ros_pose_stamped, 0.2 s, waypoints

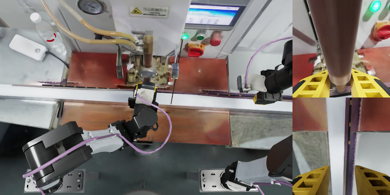R 282 -387 134, 1 13 -99, 100 -5 0, 31. L 325 -18 95, 96 -16 -22, -16 -99 -1, 25. Camera 37 -8 877, 30 -1 -95, 0 -100 1
right_pose: {position: {x: 0.2819, y: -0.3870, z: 0.1336}, orientation: {x: -0.722, y: -0.688, z: -0.049, w: 0.046}}
right_gripper: {position: 0.0313}
left_pose: {position: {x: 0.3250, y: -0.0176, z: 0.0947}, orientation: {x: 0.777, y: -0.068, z: 0.624, w: 0.046}}
left_gripper: {position: 0.0246}

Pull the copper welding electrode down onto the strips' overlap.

right_gripper: {position: 0.0325}
left_pose: {position: {x: 0.3223, y: -0.0167, z: 0.0735}, orientation: {x: 0.781, y: -0.071, z: 0.619, w: 0.043}}
left_gripper: {position: 0.0171}
